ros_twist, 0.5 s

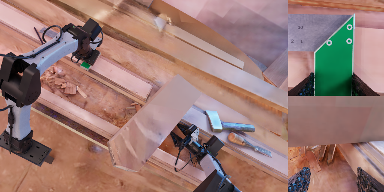R 354 -240 101, 38 90 -23, 92 -40 -5, 55. L 451 268 123, 29 -5 -96, 3 -100 6, 41. Camera -1 -4 932, 46 -4 -89, 41 -88 25

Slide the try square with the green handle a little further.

right_twist: {linear: {x: 0.000, y: 0.000, z: 0.000}, angular: {x: 0.00, y: 0.00, z: 0.00}}
right_gripper: {position: 0.056}
left_twist: {linear: {x: -0.003, y: 0.006, z: -0.035}, angular: {x: 0.01, y: 0.02, z: 0.00}}
left_gripper: {position: 0.000}
